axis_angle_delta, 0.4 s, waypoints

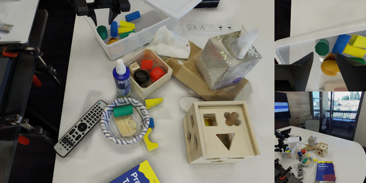R 305 300 73, -15 -7 -99, 95 25 -16, 47. Camera 395 -276 614, 3 45 -89, 100 -7 0

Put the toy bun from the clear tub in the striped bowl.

position: 0.8 -1.4 1.7; rotation: -0.07 0.19 0.98 1.6; gripper: 2.9
